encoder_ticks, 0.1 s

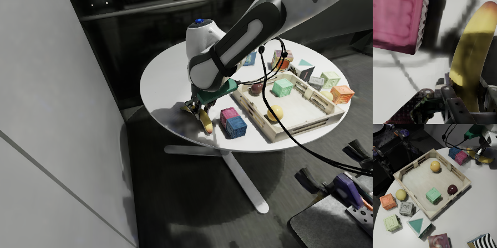R joints 22 52 2 -88 -3 140 23, 637 274 21, 0 0 -100, -7 100 0, 33. Camera 147 533 547, 65 -25 -72, -42 -90 -7
2294,2635,2073,1042,2016,3636,2305,33

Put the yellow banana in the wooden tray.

2294,2609,2074,1017,2016,3634,2305,0
